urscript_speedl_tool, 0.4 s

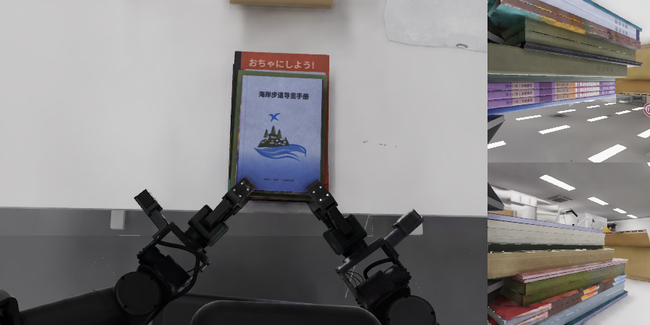R 121 1050 185, -58 0 82, 1 100 1, 70. L 8 1050 189, 71 -1 70, 0 -100 -1, 69. Camera 1152, 0 98 22, 100 0 0

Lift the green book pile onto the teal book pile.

speedl(in_tool([0.007, -0.001, -0.105, 0.00, 0.00, 0.01]), a=5) # right
rq_move(88) # right
speedl(in_tool([-0.002, 0.003, -0.104, -0.01, 0.00, 0.00]), a=5) # left
rq_move(86) # left
